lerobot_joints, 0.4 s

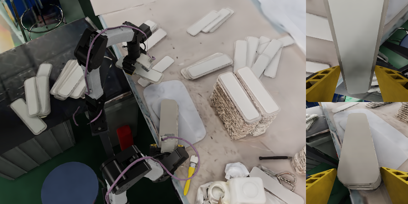R joints 19 97 28 18 -39 -39, 273 -25 21, 26 76 -60, 95 -31 3, 94. L joints 36 96 67 -62 1 80, 233 400 81, 0 -1 -100, -69 -72 1, 75. Camera 83 -496 1225, 13 50 -85, 97 -26 0
{"right_j1.pos": 19.3, "right_j2.pos": 96.7, "right_j3.pos": 28.1, "right_j4.pos": 18.2, "right_j5.pos": -39.2, "right_j6.pos": -39.1, "right_grip.pos": 99, "left_j1.pos": 36.2, "left_j2.pos": 95.6, "left_j3.pos": 67.2, "left_j4.pos": -61.9, "left_j5.pos": 0.7, "left_j6.pos": 80.2, "left_grip.pos": 79}

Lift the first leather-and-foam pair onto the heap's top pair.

{"right_j1.pos": 17.6, "right_j2.pos": 88.3, "right_j3.pos": 30.4, "right_j4.pos": 11.6, "right_j5.pos": -41.8, "right_j6.pos": -41.7, "right_grip.pos": 100, "left_j1.pos": 48.7, "left_j2.pos": 99.0, "left_j3.pos": 70.4, "left_j4.pos": -63.3, "left_j5.pos": 2.1, "left_j6.pos": 71.4, "left_grip.pos": 76}
